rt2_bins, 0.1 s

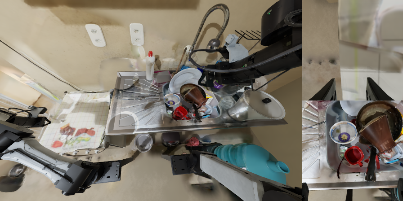R 277 -274 318, 46 1 -89, 0 -100 -1, 98. L 303 716 -78, 26 11 -96, 1 -99 -11, 34. Camera 62 -10 550, 52 -7 -85, -8 -100 3

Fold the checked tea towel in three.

0 128 128 128 128 128 128 0 128 128 128 128 129 128 166
